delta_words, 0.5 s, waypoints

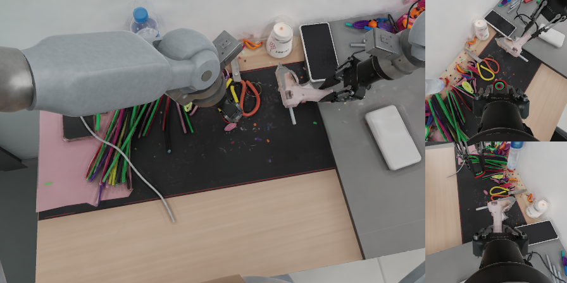R 249 891 398, -47 88 4, 8 0 100, 28. L 38 867 344, 27 96 10, 69 -12 -71, 43. Camera 989, 0 95 31, 100 0 0

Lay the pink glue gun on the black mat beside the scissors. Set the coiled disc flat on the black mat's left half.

R left 18 down 29 near 1 cw 28 tipleft 1 close 28 L left 48 down 40 near 45 tipnear 10 ccw 24 tipleft 9 close 5
